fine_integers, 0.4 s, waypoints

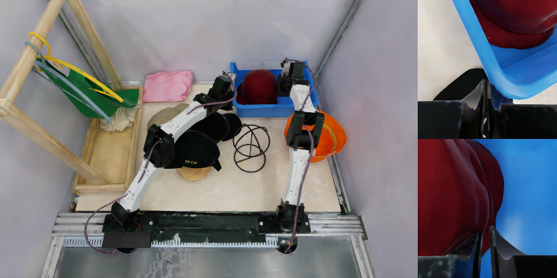R 632 -367 71, 69 11 -71, 6 -99 -9, 10. L 526 -118 118, 66 -45 -60, -42 -88 20, 0. Camera -166 -38 983, 50 2 -87, 1 -100 -2
63245,-36672,7055,-28159,-394,-11401,957,52569,-11756,11841,24794,-4346,11562,0

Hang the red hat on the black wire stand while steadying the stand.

63594,-36596,8536,-27394,1237,-10911,4199,52581,-11790,11836,24893,-4343,11413,0
